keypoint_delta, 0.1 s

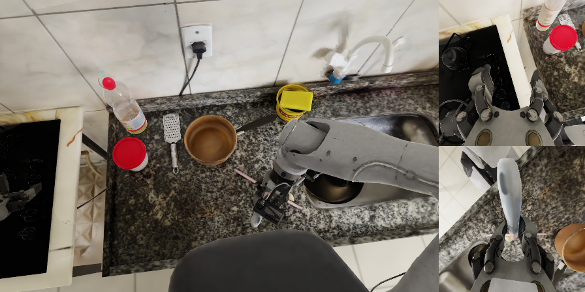R 126 764 121, -28 85 -45, -84 2 55, 24. L -526 697 163, 10 65 76, 99 0 -14, 78. Camera 908, 0 93 37, 100 0 0

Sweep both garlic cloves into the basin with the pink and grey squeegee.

R521499536481503517522502491 L500500500504500499495500500
